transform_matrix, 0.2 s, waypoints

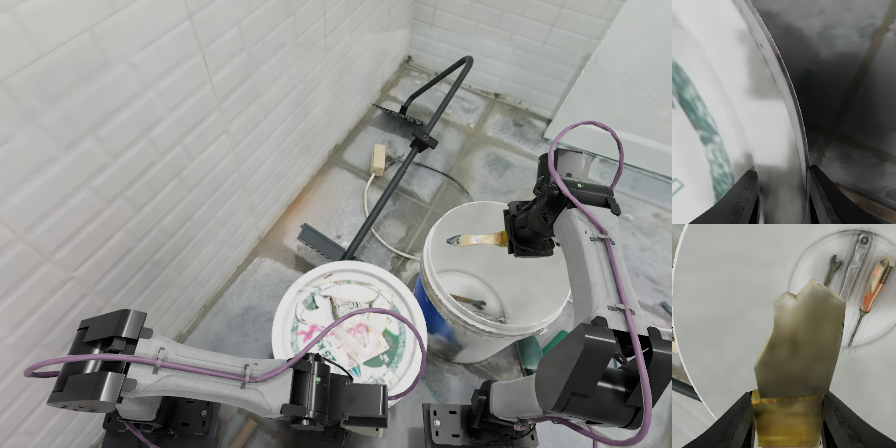R 317 -366 397, 32 -5 -95, -95 -5 -32, 32. L 9 -31 289, 10 -18 -98, -98 15 -13, 24. Camera -108 -19 1077, 55 1 -84, 4 -100 2
right matrix: 0.031 -0.946 0.321 0.317 -0.998 -0.049 -0.048 -0.366 0.061 -0.319 -0.946 0.397; gripper: 0.032
left matrix: -0.166 -0.981 0.104 0.009 -0.973 0.146 -0.179 -0.031 0.161 -0.131 -0.978 0.289; gripper: 0.024

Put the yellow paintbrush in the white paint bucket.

right matrix: -0.075 -0.922 0.380 0.341 -0.997 0.061 -0.050 -0.385 0.023 -0.383 -0.924 0.360; gripper: 0.000
left matrix: -0.166 -0.980 0.105 0.009 -0.973 0.146 -0.179 -0.031 0.160 -0.132 -0.978 0.289; gripper: 0.000
